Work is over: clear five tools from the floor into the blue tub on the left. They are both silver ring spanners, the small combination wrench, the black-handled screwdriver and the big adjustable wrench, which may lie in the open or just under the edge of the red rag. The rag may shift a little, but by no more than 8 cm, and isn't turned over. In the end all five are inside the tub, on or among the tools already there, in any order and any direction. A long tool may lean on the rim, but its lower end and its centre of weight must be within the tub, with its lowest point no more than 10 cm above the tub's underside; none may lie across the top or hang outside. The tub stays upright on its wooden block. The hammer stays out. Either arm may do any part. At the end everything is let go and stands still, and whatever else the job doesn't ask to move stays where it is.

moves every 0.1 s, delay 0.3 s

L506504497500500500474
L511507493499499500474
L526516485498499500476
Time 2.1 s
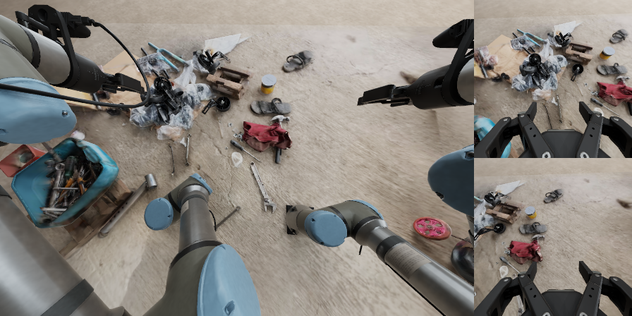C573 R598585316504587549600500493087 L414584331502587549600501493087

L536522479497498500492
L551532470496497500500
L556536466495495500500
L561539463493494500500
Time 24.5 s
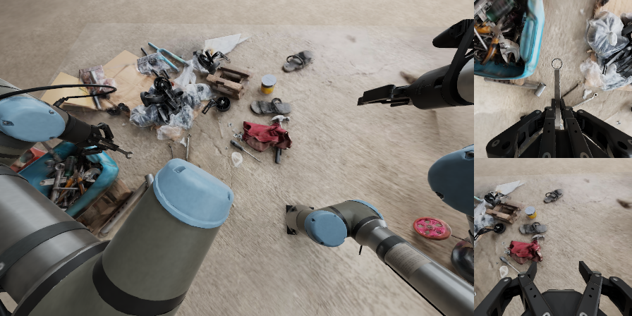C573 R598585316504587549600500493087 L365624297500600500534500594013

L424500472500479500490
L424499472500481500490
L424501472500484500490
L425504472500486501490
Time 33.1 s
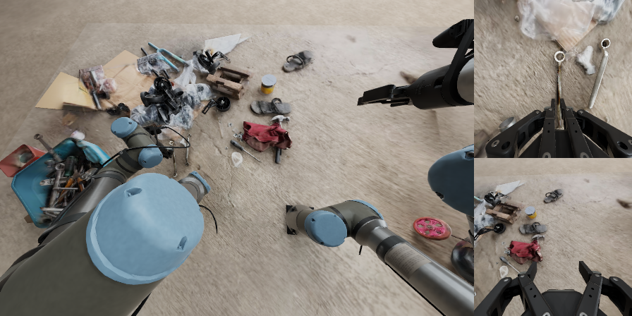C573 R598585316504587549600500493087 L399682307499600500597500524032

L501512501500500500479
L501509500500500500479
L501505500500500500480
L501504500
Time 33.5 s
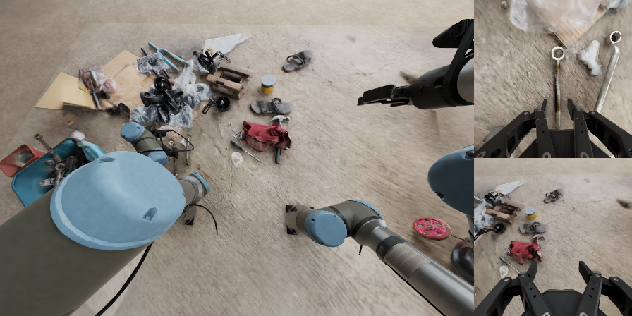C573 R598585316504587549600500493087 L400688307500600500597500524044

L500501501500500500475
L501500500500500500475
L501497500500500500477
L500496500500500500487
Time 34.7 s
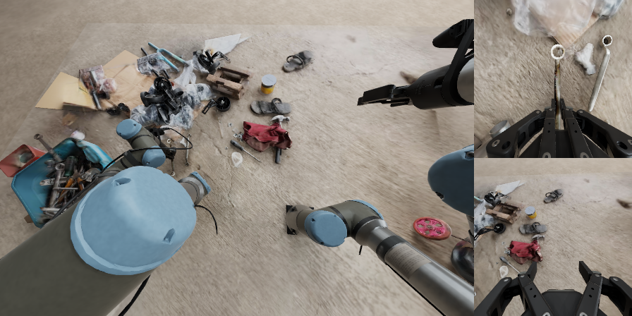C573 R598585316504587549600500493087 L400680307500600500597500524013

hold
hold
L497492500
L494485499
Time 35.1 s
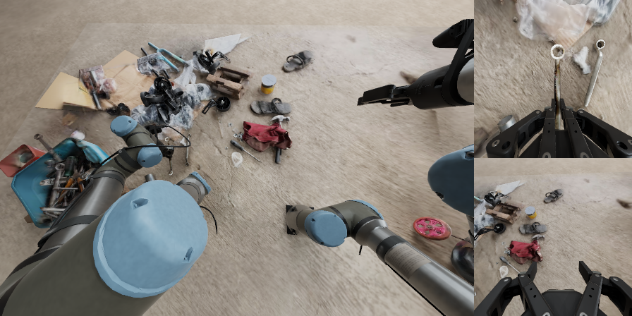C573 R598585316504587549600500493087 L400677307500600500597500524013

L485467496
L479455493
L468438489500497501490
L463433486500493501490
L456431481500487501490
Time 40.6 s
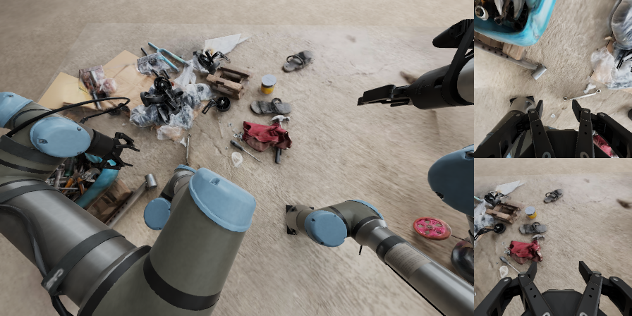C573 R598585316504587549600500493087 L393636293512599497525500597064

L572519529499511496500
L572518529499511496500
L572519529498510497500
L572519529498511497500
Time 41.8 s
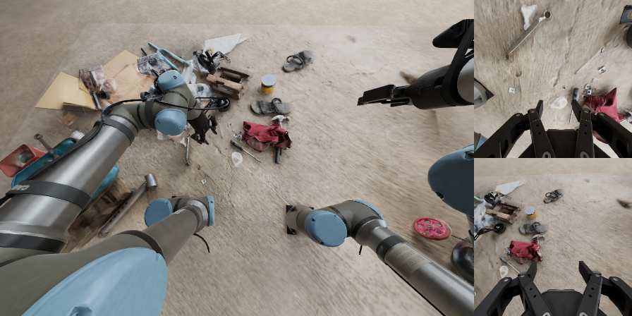C573 R598585316504587549600500493087 L470657324520597486558500581064

L529543511
L514533505
L510526503
L504515501
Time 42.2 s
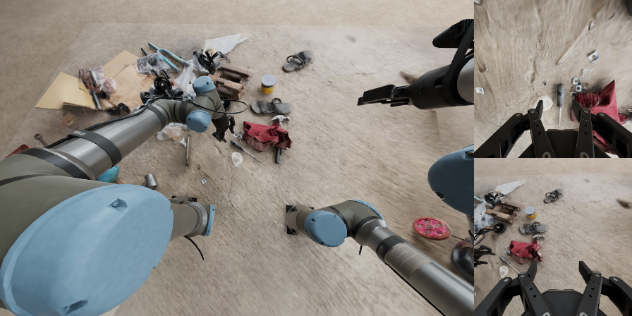C573 R598585316504587549600500493087 L486672331520597484561500579064

L504511500
L502505500
L502502500
L501501500
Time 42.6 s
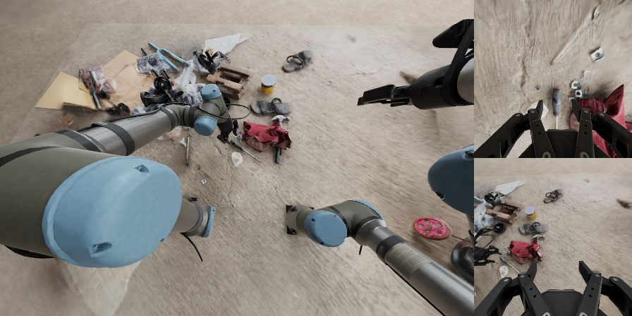C573 R598585316504587549600500493087 L489679332520597484561500579064

hold
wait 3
L502505499500500500482
L504510497500501500482
L505515495500501500483
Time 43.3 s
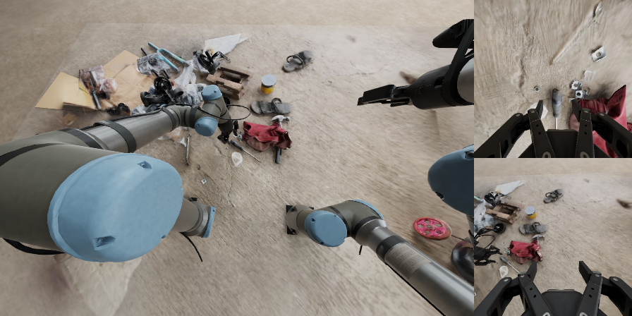C573 R598585316504587549600500493087 L489680332520597484561500579064

L505517495
L504515496
L503513497
L502509497
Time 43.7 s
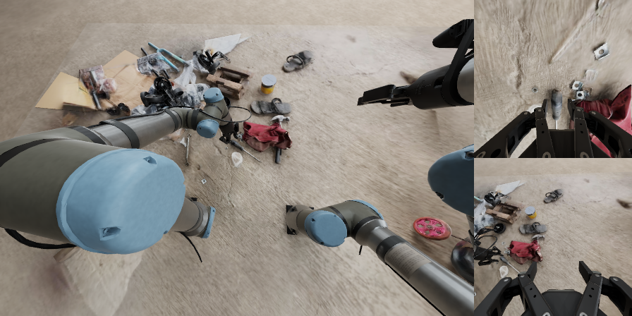C573 R598585316504587549600500493087 L491685331520597484562500579046

L502507498
L501505498
L501504498
L500502498500500500460
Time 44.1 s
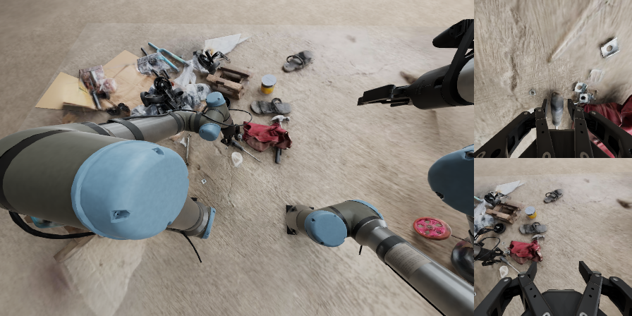C573 R598585316504587549600500493087 L492688330520597484562500579046

L500500499500500500460
L499498499500500500460
L499496500500500500469
L498490501500500500469
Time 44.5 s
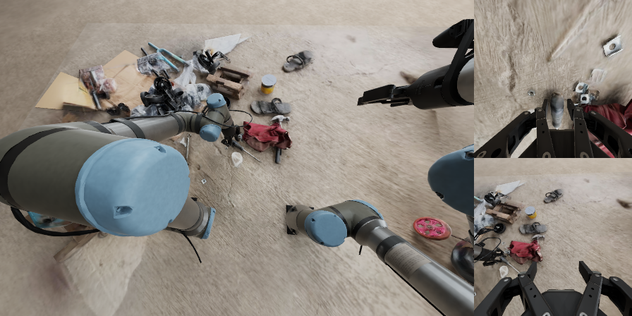C573 R598585316504587549600500493087 L492688330520597484562500579031

L497485502500500500469
L495476504
L493472505
L493473505
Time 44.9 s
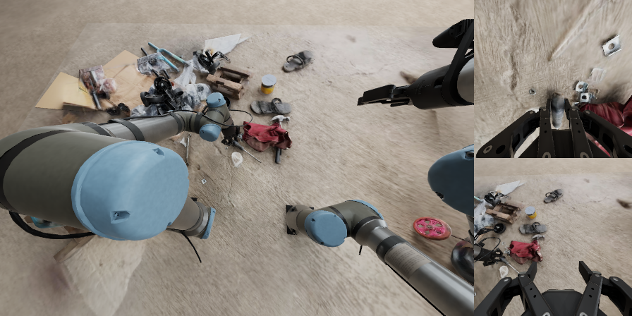C573 R598585316504587549600500493087 L491686330520597484562500578031

L494478504
L497488502
L498494501
hold
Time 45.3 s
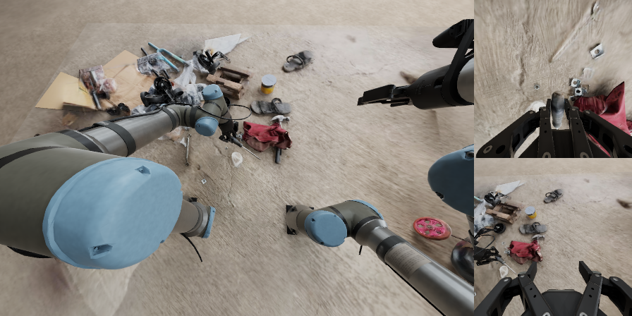C573 R598585316504587549600500493087 L490677331520597484562500578031

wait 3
L496494499
L494487499
L483473496
L474463494
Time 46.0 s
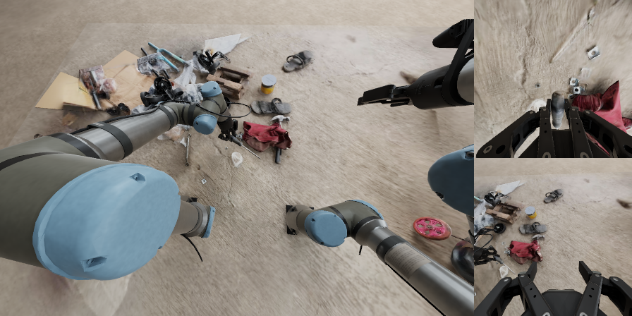C573 R598585316504587549600500493087 L489675332520597484562500579031

L456455489500498500490
L445455487500497500490
L434459484500495500490
L432465483500495500490
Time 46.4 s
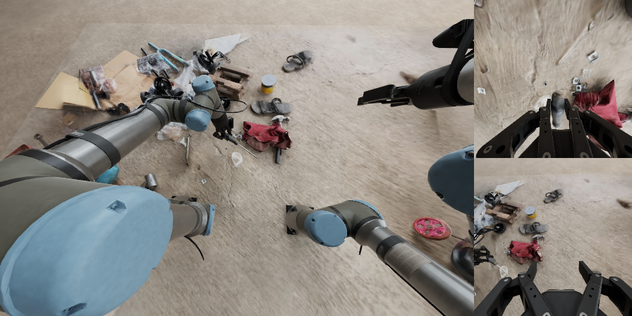C573 R598585316504587549600500493087 L481664329520597484562500579031

L429471482500494500490
L428473482500493500490
L427475481500492500490
L428475481500491500490
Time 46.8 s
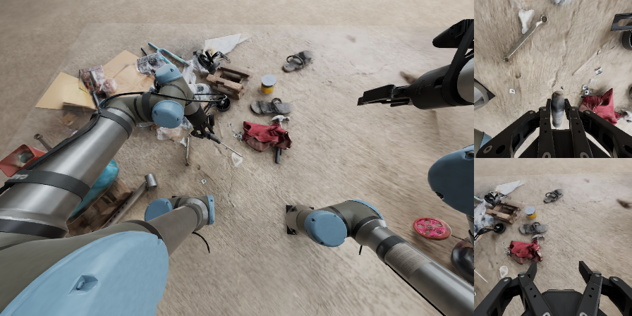C573 R598585316504587549600500493087 L456650324521597485557500582031

L428476481500491500490
L427475482500490500490
L427475482500490500490
L426475482500489500490
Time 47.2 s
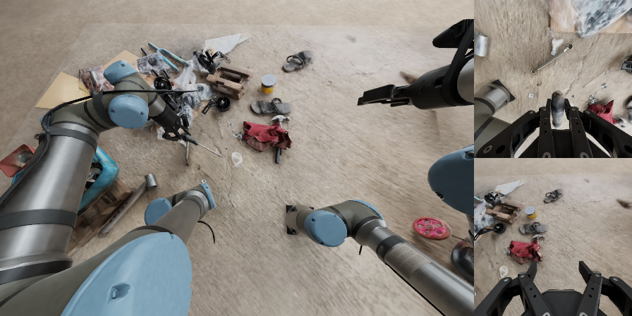C573 R598585316504587549600500493087 L430641317523597487547500588031

L427477482501489500490
L425479482501489500490
L425482481500489500490
L425484481499489500490
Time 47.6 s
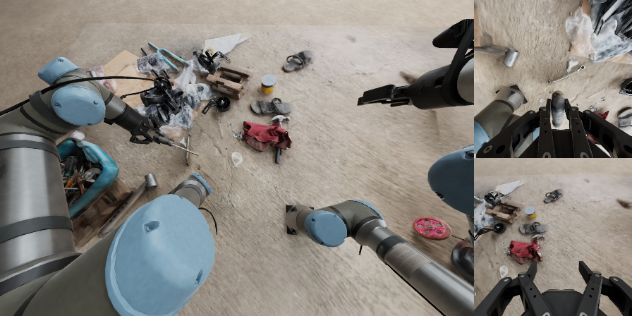C573 R598585316504587549600500493087 L404632311524597491535500594031

L425487480500489500490
L424489481500489500490
L423493481500489500490
L423494481500489500490
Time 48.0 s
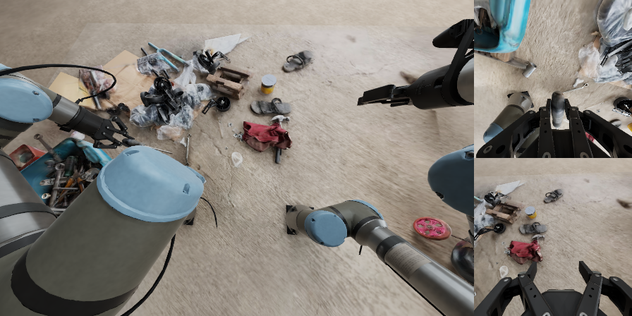C573 R598585316504587549600500493087 L377626304525597494522500598031

L423497480500489500490
L422498480500489500490
L423500481500490500490
L423501481500491500490
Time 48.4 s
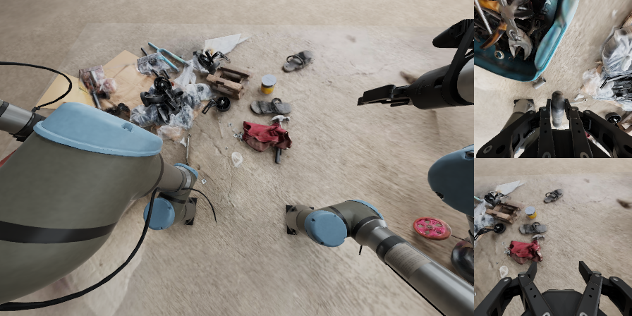C573 R598585316504587549600500493087 L349624298526597498509500600031

L423501480500492500490
L422501480500493500490
L423501480500494500490
L423503481500494500490
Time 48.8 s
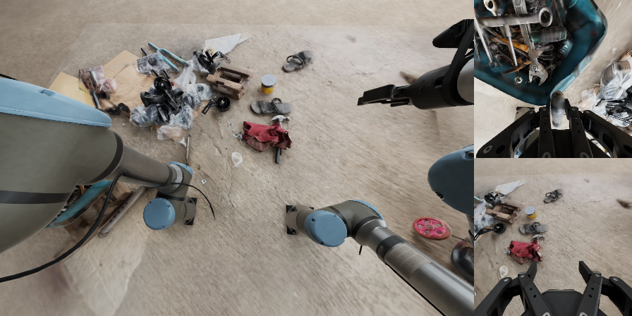C573 R598585316504587549600500493087 L322624291526597501497500600031

L427511481500496500490
L431519482
L447531486
L458538489
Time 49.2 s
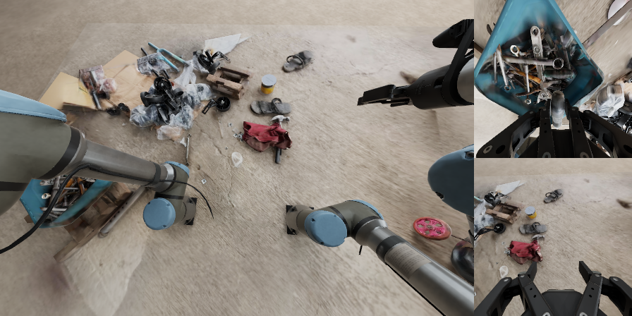C573 R598585316504587549600500493087 L294625284525597503489500599031

L479542494
L488540497
L498532499
L499525500
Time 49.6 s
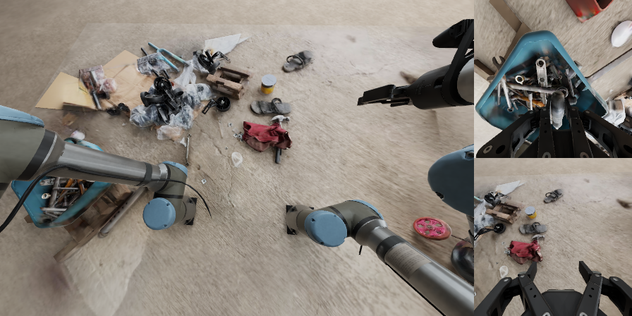C573 R598585316504587549600500493087 L278637280525597503489500599031

L500516500
L499512500
L500506500500499500518
L500503500500499500518
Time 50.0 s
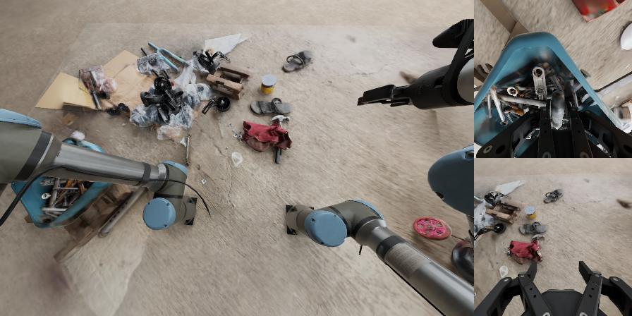C573 R598585316504587549600500493087 L278646280525597503489500599031

L500501500500500500518
L499500500500500500512
hold
hold
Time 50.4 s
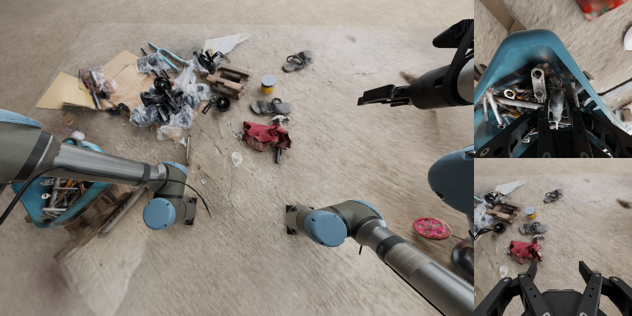C573 R598585316504587549600500493087 L278648280525597503489500599049

hold
hold
L500493500
L500485500
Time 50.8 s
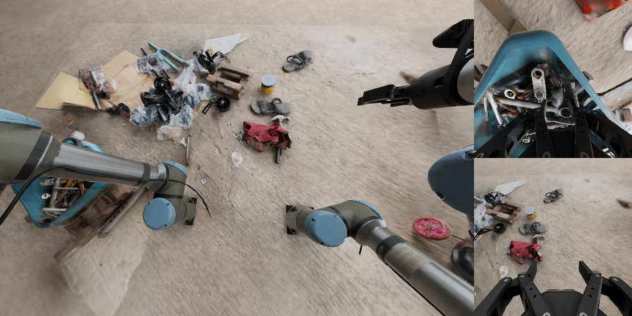C573 R598585316504587549600500493087 L277648280525597503489500599049

L505469502
L510458503
L525457507500501500500
L536464511500503500500
L557478516500509501500
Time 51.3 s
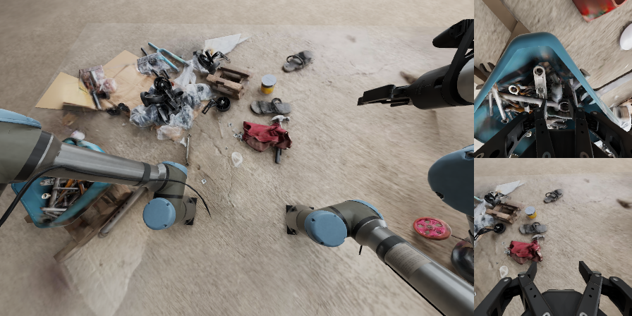C573 R598585316504587549600500493087 L279639280526597503489500599049

L569487519500514503500
L578496521500521504500
L577497522500524505500
L578501521501529505500
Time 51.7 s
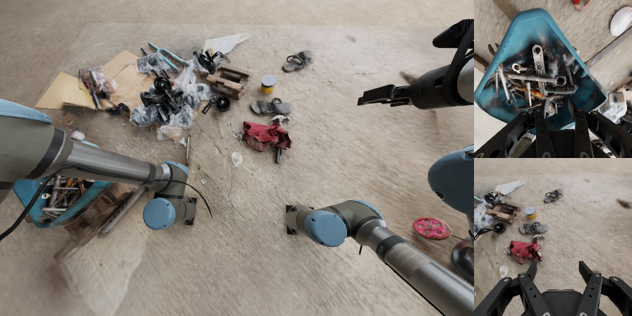C573 R598585316504587549600500493087 L296630285525597501498500600049

L578502521501531505500
L578506521502534505500
L577508522502535505500
L577513521503536505500
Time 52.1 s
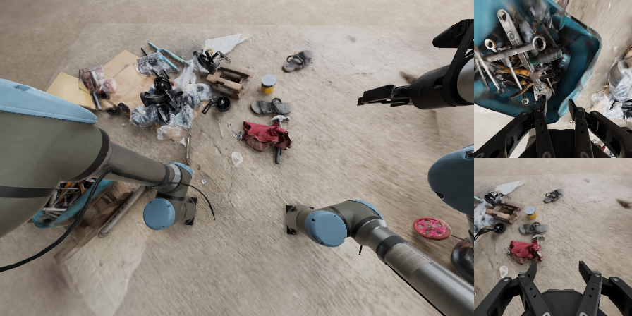C573 R598585316504587549600500493087 L328630293518598494535500593049

L576515521503536505500
L576519521504535504500
L575521521505534504500
L574525520505532503500
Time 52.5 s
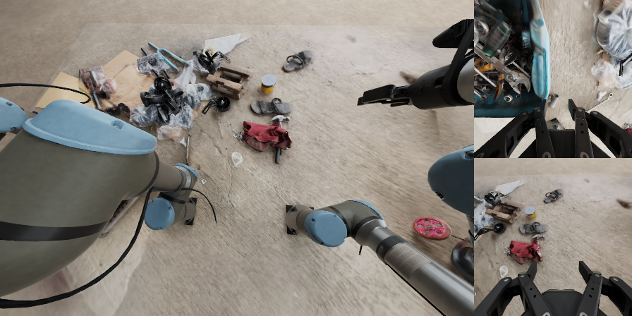C573 R598585316504587549600500493087 L355635300508599491572500569049

L574527520505531503500
L573529521504529502500
L573530521504527501500
L571534520503522501500
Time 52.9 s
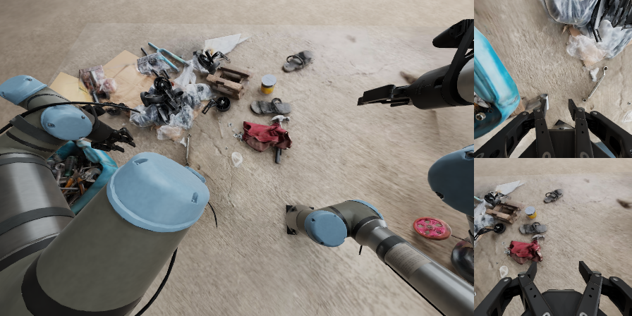C573 R598585316504587549600500493087 L379642307502600495592500539049

L570538518503519501500
L561547516502513501500
L554554514502510500500
L535555509501504500500
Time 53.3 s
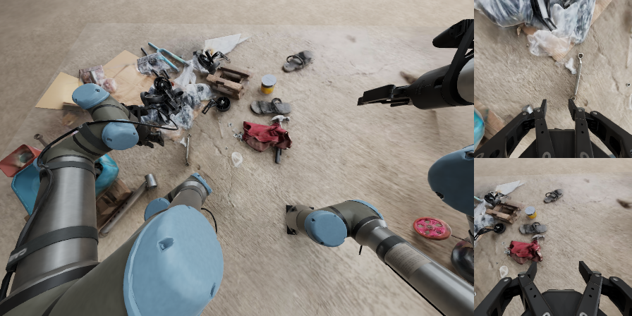C573 R598585316504587549600500493087 L404654314500600499599500511049

L522551505
L508538502
L505529501
L502516500
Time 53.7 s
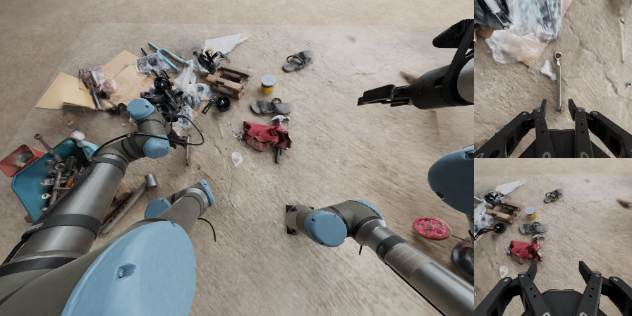C573 R598585316504587549600500493087 L419673318500600501600500503049

L502512499
L501505499
L501503499
hold
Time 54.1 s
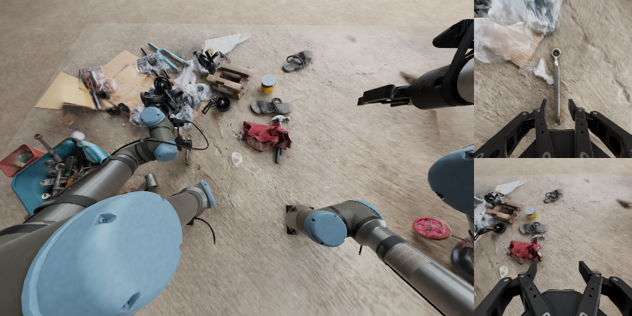C573 R598585316504587549600500493087 L420681318500600501600500503049

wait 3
L499505502
L499511503500499500500
L499515503
L500515501
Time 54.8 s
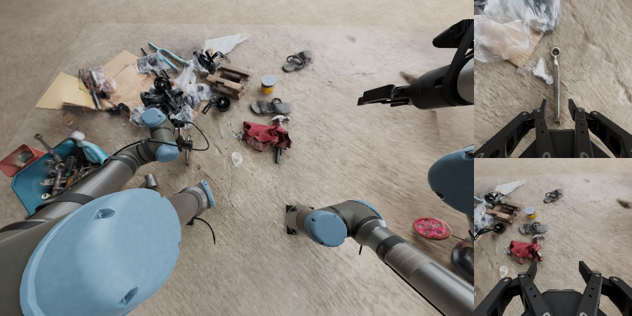C573 R598585316504587549600500493087 L420681318500600501600500503049

L500511501499500499476
L500509500499500499476
L500505500500500500477
L499504500500500500493
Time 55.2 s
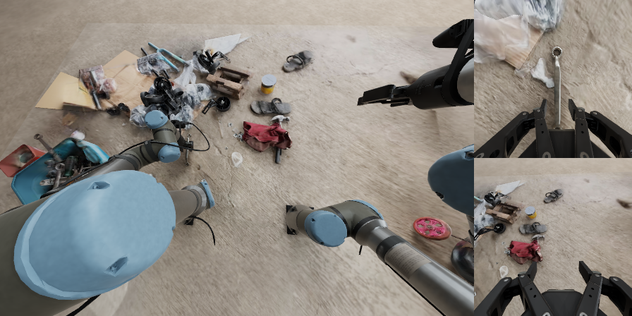C573 R598585316504587549600500493087 L420687319500600500600500503047

L500502500500500500475
L500500500500500500475
L500497501500499500476
L500496501500500500486
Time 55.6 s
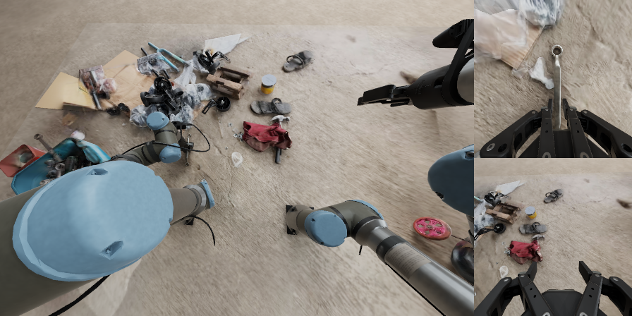C573 R598585316504587549600500493087 L420688319500600500600500503018

L500491500500500500486
L500486500500500500486
L500477501
L499472501
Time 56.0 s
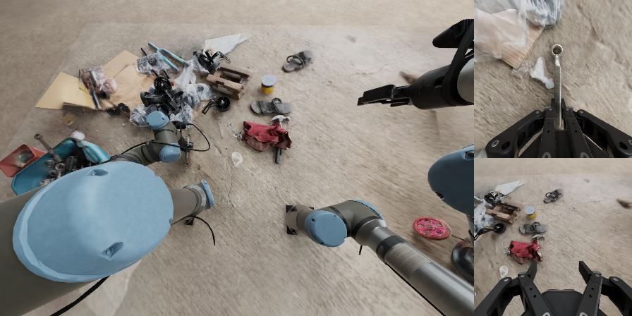C573 R598585316504587549600500493087 L420687319500600500600500504014

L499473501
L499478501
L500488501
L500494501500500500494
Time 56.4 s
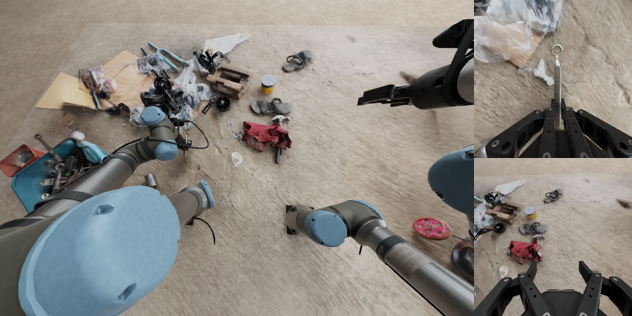C573 R598585316504587549600500493087 L420678319500600500600500504014

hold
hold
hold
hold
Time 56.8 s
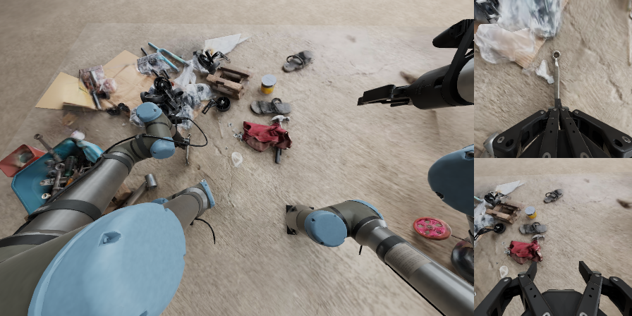C573 R598585316504587549600500493087 L420675319500600500600500504000

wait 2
L500503501500500500540
L499507503500500500540
L499513504500501500540
L499518504500501500528
L500522502500501500515
L500523502
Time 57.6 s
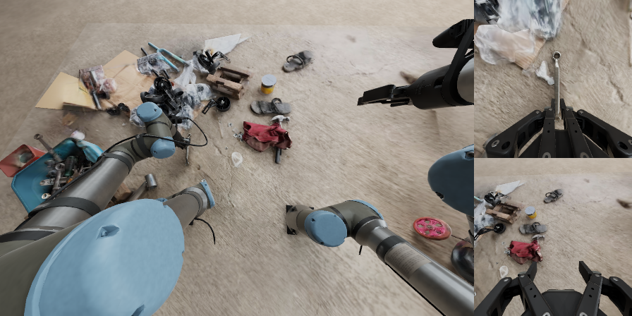C573 R598585316504587549600500493087 L420678320500600500600500503032

L500521500
L500517500
L500511499
L500508499
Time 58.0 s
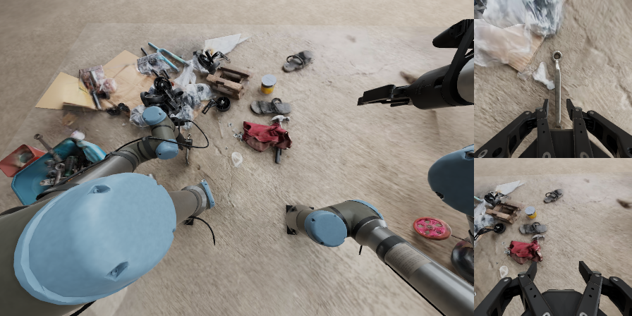C573 R598585316504587549600500493087 L419685321500600500600500503041

L500504499500500500485
L500503499500500500485
L500501500500500500460
L500501500500500500473
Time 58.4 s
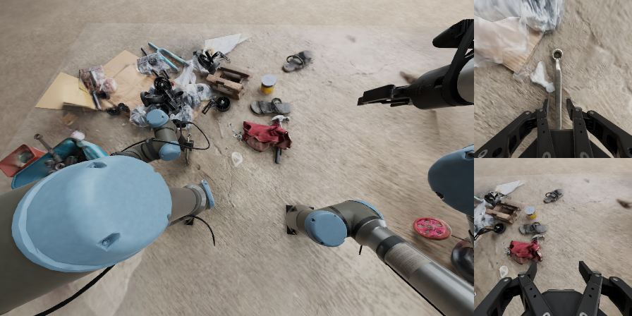C573 R598585316504587549600500493087 L420688321500600500600500503040

L500501500500500500475
L500500500500500500486
L500500500500500500486
L500500500500500500486
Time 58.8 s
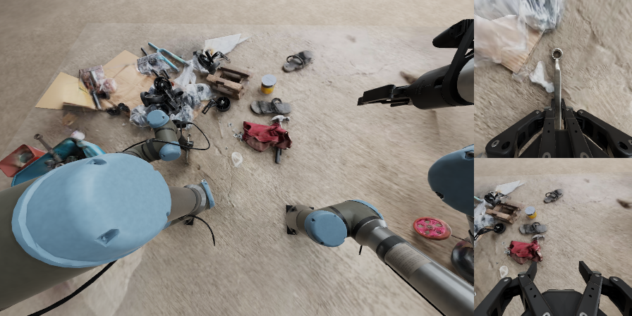C573 R598585316504587549600500493087 L420688321500600500600500503014

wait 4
L500498500
L500495500
L500488500
L500481500
L500475501
L499473501
L499476501
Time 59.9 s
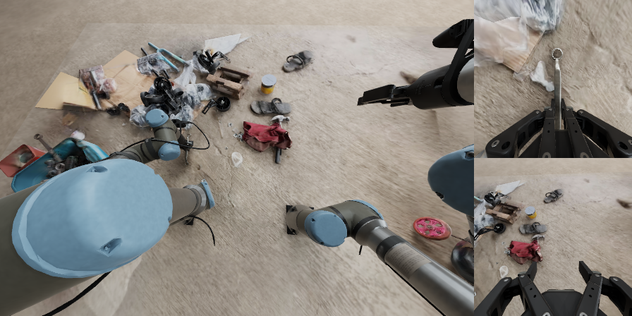C573 R598585316504587549600500493087 L420685320500600500600500503014

L500481500
L500490501
L499496501
hold
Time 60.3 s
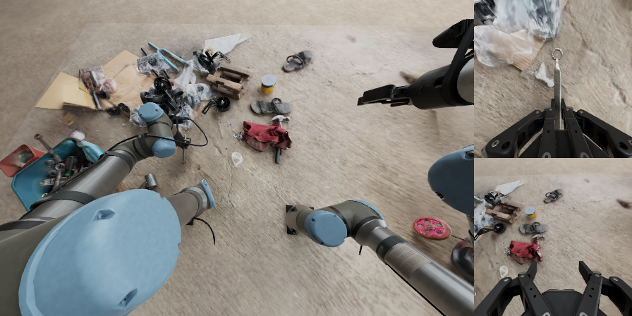C573 R598585316504587549600500493087 L420677320500600500600500503014

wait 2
L497493499
L494487498
L485471493
L477460489
